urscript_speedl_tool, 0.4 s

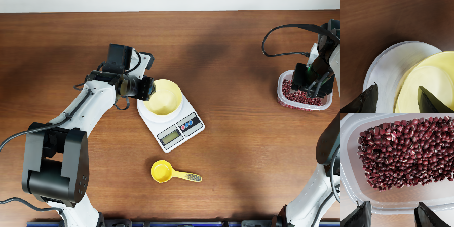R 373 804 362, 0 100 -1, 94 0 -34, 39. L -78 824 387, 39 85 36, 90 -26 -35, 42. Camera 908, -1 94 34, 100 1 0

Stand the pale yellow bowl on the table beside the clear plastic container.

speedl(in_tool([0.001, -0.001, 0.000, 0.01, 0.00, 0.00]), a=5) # right
rq_move(151) # right
speedl(in_tool([-0.003, -0.001, -0.001, 0.01, 0.00, 0.00]), a=5) # left
rq_move(142) # left
